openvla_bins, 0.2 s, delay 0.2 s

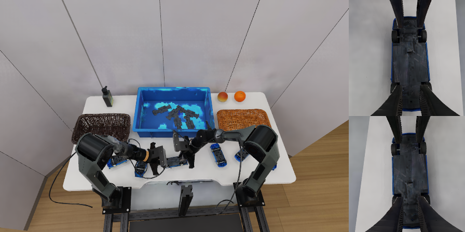R 36 212 985, -44 56 70, -15 -82 56, 15. L -51 230 989, 64 34 68, 15 82 -55, 18. Camera 1018, 0 -55 -84

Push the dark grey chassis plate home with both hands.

131 132 135 128 128 128 13 129 130 132 128 128 128 16
